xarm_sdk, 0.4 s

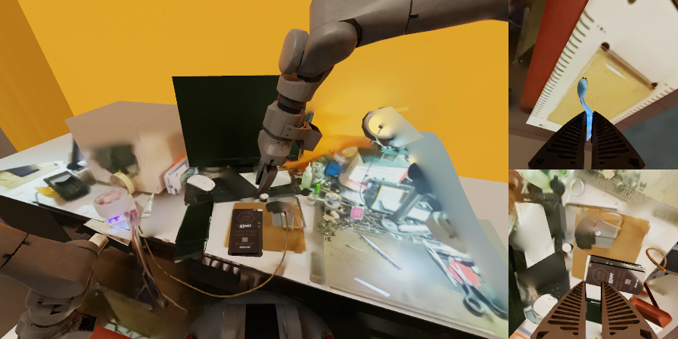R 338 3 153, 14 23 -96, -97 -14 -18, 26. L 35 584 -176, -17 57 -81, -96 -29 -1, 9. Base. Camera -120 23 508, 84 0 -55, 0 -100 0
right.set_servo_cartesian([338.0, 2.6, 153.1, -169.6, 11.7, -79.6])
right.set_gripper_position(183)
left.set_servo_cartesian([35.0, 583.6, -176.1, -179.6, 36.3, -72.8])
left.set_gripper_position(65)
base.move(0.0, 0.0, 0.0)

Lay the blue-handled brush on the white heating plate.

right.set_servo_cartesian([338.0, 2.6, 153.1, -169.7, 11.7, -79.7])
right.set_gripper_position(192)
left.set_servo_cartesian([34.5, 581.9, -184.5, -179.8, 36.2, -73.2])
left.set_gripper_position(229)
base.move(-0.3, 0.1, 0.0)
